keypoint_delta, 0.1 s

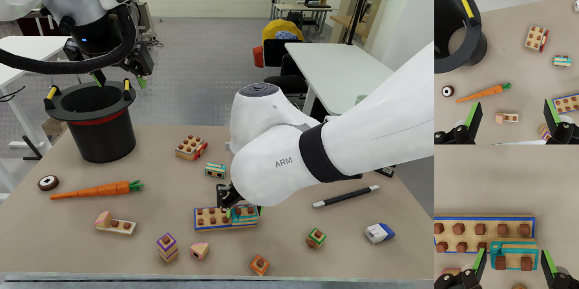R 76 519 374, 2 100 0, 99 -2 10, 73. L -196 221 482, 2 91 42, 100 1 -8, 82. Camera 562, 1 62 78, 100 -1 0

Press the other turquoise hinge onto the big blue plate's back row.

R500478499504499500495499500 L530519511503502493503502497
